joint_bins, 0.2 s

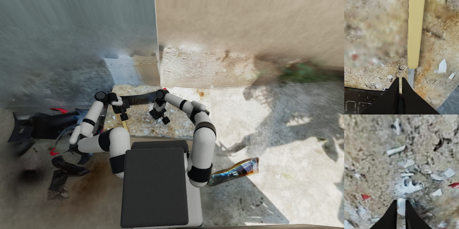R joints -45 4 -61 -65 -90 -70 -41, 409 36 13, -1 1 -100, -59 81 1, 9. L joints -18 55 -17 -104 -40 -55 -85, 421 268 85, 0 3 -100, -33 94 3, 3. Camera -180 -23 1201, 46 -3 -89, -4 -100 1

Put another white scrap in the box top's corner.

119 144 123 111 169 137 102 11 128 128 128 128 128 128 128 10
